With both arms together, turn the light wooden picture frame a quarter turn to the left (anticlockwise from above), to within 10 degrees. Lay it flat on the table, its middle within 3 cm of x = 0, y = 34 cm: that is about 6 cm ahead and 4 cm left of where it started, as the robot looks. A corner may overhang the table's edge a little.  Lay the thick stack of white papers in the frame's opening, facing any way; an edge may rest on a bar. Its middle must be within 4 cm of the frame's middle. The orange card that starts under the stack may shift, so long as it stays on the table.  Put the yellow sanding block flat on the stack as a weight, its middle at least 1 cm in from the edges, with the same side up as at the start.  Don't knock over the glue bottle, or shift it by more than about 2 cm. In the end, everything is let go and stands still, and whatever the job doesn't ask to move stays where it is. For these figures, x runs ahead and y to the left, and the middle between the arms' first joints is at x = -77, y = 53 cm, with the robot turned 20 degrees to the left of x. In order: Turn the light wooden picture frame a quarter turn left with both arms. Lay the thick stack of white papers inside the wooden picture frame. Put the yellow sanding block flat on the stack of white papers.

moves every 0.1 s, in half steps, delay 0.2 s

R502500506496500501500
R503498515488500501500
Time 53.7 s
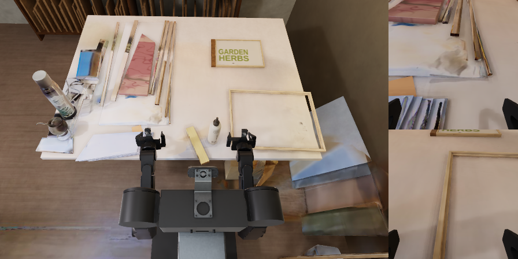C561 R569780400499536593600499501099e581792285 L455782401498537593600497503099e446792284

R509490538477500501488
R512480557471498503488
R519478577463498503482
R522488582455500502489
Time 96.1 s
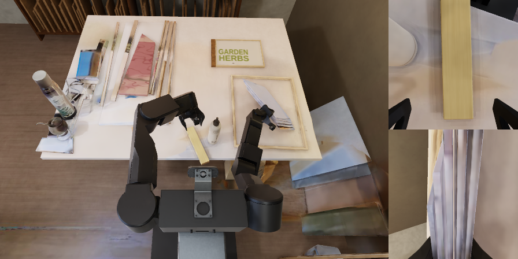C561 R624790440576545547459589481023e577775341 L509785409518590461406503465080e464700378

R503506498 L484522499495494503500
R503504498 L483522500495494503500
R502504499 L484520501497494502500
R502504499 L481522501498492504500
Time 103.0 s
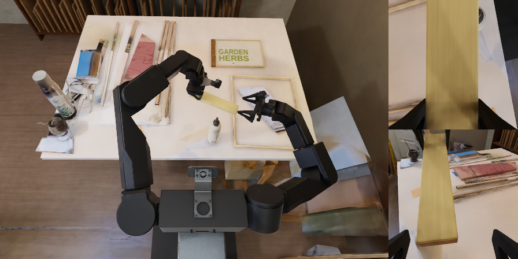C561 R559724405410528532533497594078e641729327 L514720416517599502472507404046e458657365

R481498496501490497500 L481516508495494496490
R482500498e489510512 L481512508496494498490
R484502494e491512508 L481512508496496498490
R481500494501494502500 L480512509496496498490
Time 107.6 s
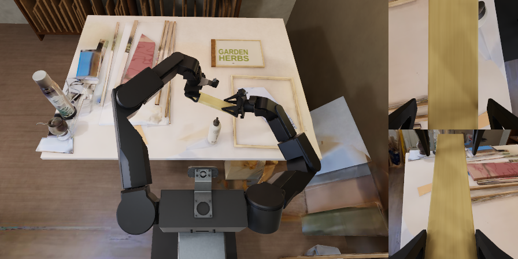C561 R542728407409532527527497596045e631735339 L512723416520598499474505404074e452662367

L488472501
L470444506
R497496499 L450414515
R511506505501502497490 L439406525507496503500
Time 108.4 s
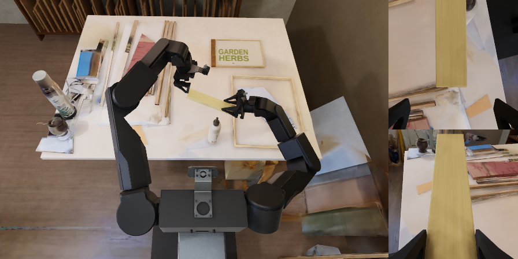C561 R542730408410533528528496596045e632735338 L501706418522598497474503404081e452656363

R655582566492544491490 L495488503
R652586563490544492490 L500492500
R650588562488544494490e512514465 L500492500
R647588559488544494490e506516474 L500492500
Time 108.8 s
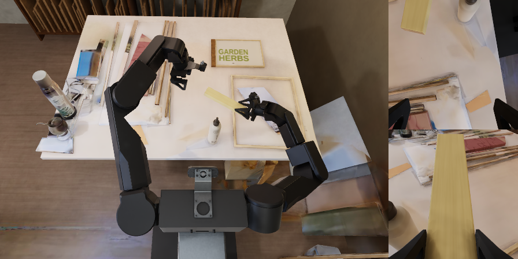C561 R564745418421540546549497587045e637736330 L499704420522598498475504403081e452655363

R646586560489546495490 L500492500
R643588557488544494490 L500492500
R639588555488544496490 L502492499
R637590554488544496490 L502492499
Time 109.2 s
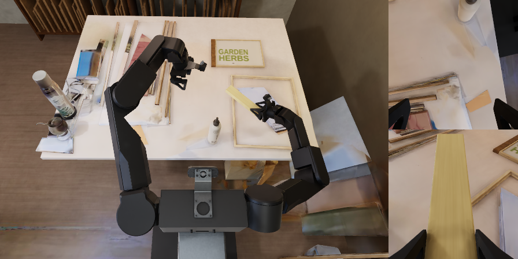C561 R590762429439547563571498570045e638739326 L499704420521598499475504403081e452655363

R624590550491542497490 L502492499
R604580545492536498490 L502492499
R591566537492528498490 L502492499
R563556525494520499490 L502492499
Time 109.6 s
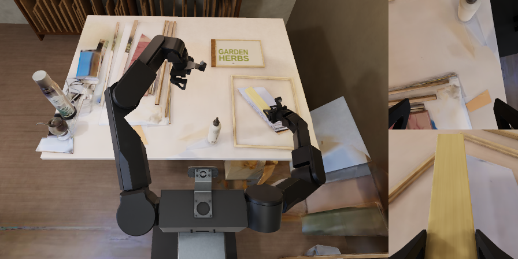C561 R613781439459553574587499549045e635740328 L499704420521598499475504403081e452654363

R546552514497514499490 L503494498
R527548504497508499490 L503496498
R515538507
R511526505
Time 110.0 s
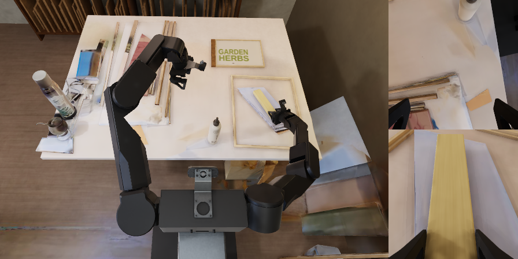C561 R623792443468555577592500539045e632741334 L498703420521598499475505403081e452654363

R508532497
R507528493494502499490
R506526491493502497490 L503500498
R506524491493502497529 L503500498
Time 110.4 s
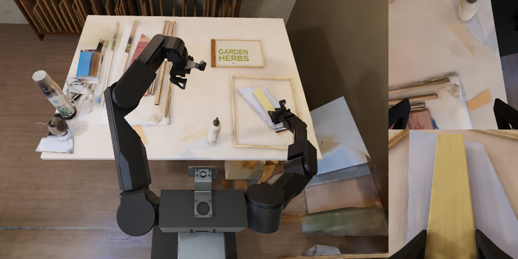C561 R624793445468553579592500538045e630741337 L498703420521598499475505403081e452654362

R504524492494502499529
R506522491494502499526
R509516492497502499507
R513498487
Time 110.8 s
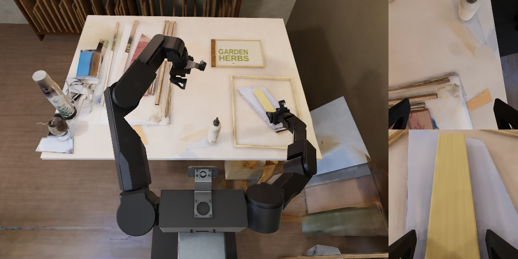C561 R623795445468554578593500538072e629741337 L498703420521598499475505403081e452654362

R515484483
R517446469
R530406462
R534400457e549490427
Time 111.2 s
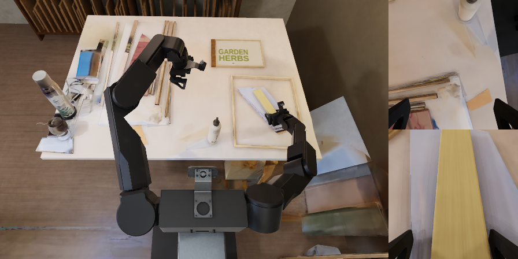C561 R623794442468557576593502537072e632741333 L498703420521598499475505403081e452654362

R525412459e537490438
R511442470
R504464478
R508484487
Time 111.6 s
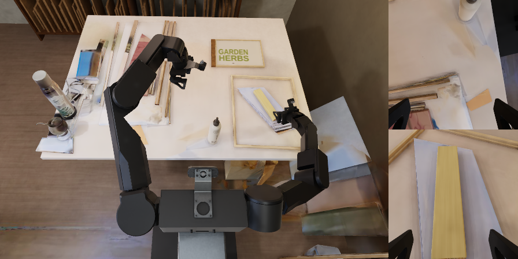C561 R628778435469555577593500537072e639740323 L498703420521598499475505403081e452654362

R514490493
R515494494
R514496495
R514496495
